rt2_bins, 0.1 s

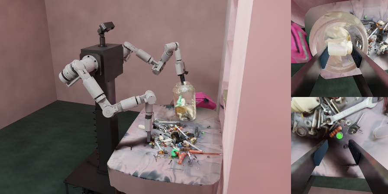R 435 -203 49, 0 0 -100, 25 -97 0, 47. L 548 330 296, 25 -7 -97, -2 -100 7, 43. Camera 950 -1676 919, -32 88 -34, 94 34 0

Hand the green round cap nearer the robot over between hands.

0 129 128 127 128 128 130 129 128 128 126 128 128 128 156
